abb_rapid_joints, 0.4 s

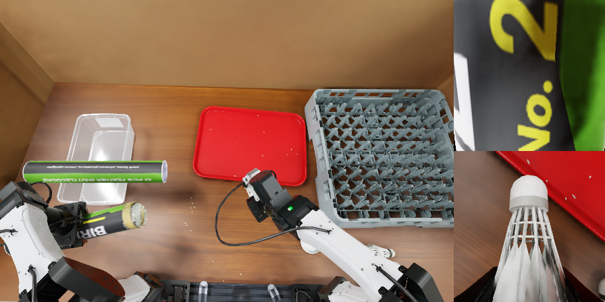R joints 39 86 52 -31 5 2, 272 -47 99, 37 19 -91, 57 -82 6, 41. L joints 54 90 69 -72 2 -48, 162 449 134, 0 -7 -100, 98 19 -1, 68. Camera 75 54 891, 41 0 -91, 3 -100 1
T_ROB_R: MoveAbsJ [38.5,85.7,52.2,-31.4,5.2,1.9], vmax, fine, tool0;
T_ROB_R: g_MoveTo 41.0;
T_ROB_L: MoveAbsJ [53.8,89.9,69.0,-72.5,2.2,-47.7], vmax, fine, tool0;
T_ROB_L: g_MoveTo 68.3;

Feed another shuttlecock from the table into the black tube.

T_ROB_R: MoveAbsJ [39.8,87.0,55.6,-33.0,5.4,-0.3], vmax, fine, tool0;
T_ROB_R: g_MoveTo 36.6;
T_ROB_L: g_MoveTo 27.5;
